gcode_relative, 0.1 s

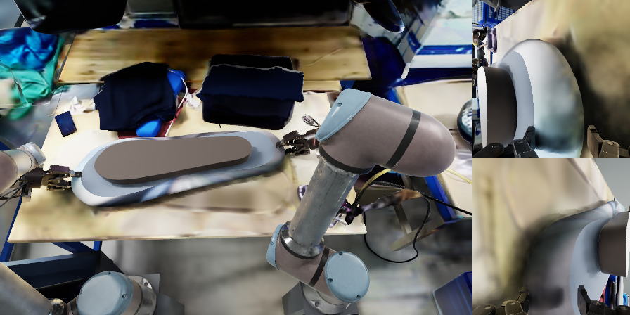R 504 -235 44, 10 84 -53, 6 53 85, 57. L 430 540 42, 16 -83 -53, -10 52 -85, 61. Camera -103 -20 1004, 52 -3 -86, -7 -100 -1

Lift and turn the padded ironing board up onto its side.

T1 G91 G1 X0.2 Y0.0 Z0.7 A0.0 B0.1 C-0.1 S17.3
T2 G91 G1 X0.5 Y0.4 Z0.7 A0.0 B0.0 C0.0 S21.4
